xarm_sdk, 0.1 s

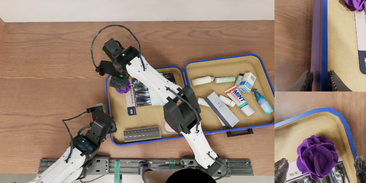R 368 118 113, 10 25 -96, 98 -22 4, 77. L 206 160 44, 64 -16 -75, 14 -94 32, 15. Camera 18 16 914, 34 2 -94, 1 -100 -2
right.set_servo_cartesian([368.5, 117.8, 113.3, 177.4, -15.1, 78.1])
right.set_gripper_position(699)
left.set_servo_cartesian([205.7, 159.7, 43.7, 157.0, -35.2, 22.5])
left.set_gripper_position(136)

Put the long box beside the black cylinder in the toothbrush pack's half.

right.set_servo_cartesian([350.3, 72.0, 155.3, 177.8, -15.7, 74.7])
right.set_gripper_position(602)
left.set_servo_cartesian([205.7, 159.8, 43.5, 157.0, -35.3, 22.5])
left.set_gripper_position(68)
